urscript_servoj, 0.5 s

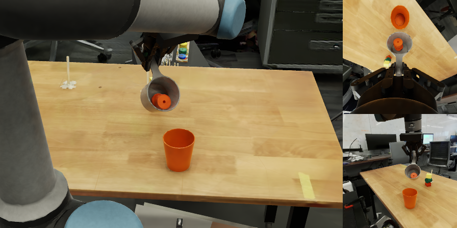R joints -203 -93 116 -122 -72 120, 519 11 231, 26 22 -94, -64 77 1, 18. Camera -432 -143 757, 81 9 -58, 11 -99 0
servoj([-3.5345, -1.6240, 2.0274, -2.1359, -1.2635, 2.0865])
rq_move(201)

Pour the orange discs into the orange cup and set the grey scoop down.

servoj([-3.5408, -1.6320, 2.0455, -2.1460, -1.2572, 2.0677])
rq_move(254)
